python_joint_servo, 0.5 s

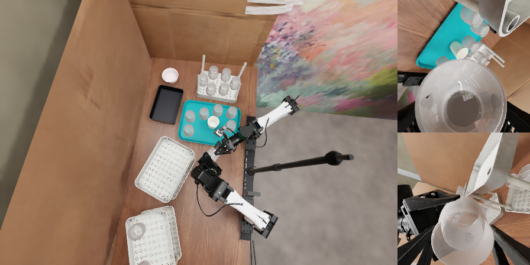R joints 38 39 23 15 0 72, 248 -56 308, 78 62 2, 22 -25 -94, 60. L joints -30 89 93 -60 38 -83, 272 -22 311, 6 -75 -66, 64 -48 60, 71. Camera 314 125 1310, 3 -27 -96, -99 -11 0
right.servo_j([0.669, 0.688, 0.410, 0.262, 0.001, 1.257])
right.gripper.move(0.060)
left.servo_j([-0.520, 1.551, 1.619, -1.056, 0.661, -1.451])
left.gripper.move(0.071)

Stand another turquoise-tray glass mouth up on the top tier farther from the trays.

right.servo_j([0.674, 0.689, 0.406, 0.275, 0.014, 1.252])
right.gripper.move(0.082)
left.servo_j([-0.518, 1.554, 1.613, -1.054, 0.666, -1.452])
left.gripper.move(0.052)
